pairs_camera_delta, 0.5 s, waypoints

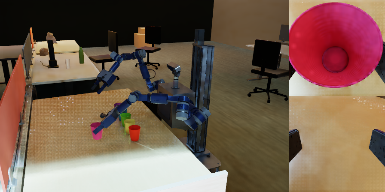R -370 -44 1985, -61 78 -15, -62 -34 71, 86. L -281 198 1578, -71 61 35, 16 -34 93, 73. Base. Camera 854, 0 -94 -34

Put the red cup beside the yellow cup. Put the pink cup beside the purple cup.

R: position x=-37 y=-22 z=+132 rotation rx=-3.2 ry=+15.2 rz=+2.0 | L: position x=+0 y=+0 z=+0 rotation rx=-0.1 ry=-0.1 rz=+0.0 grip=-22 | base forward=+0 left=+0 turn_left=-0.2
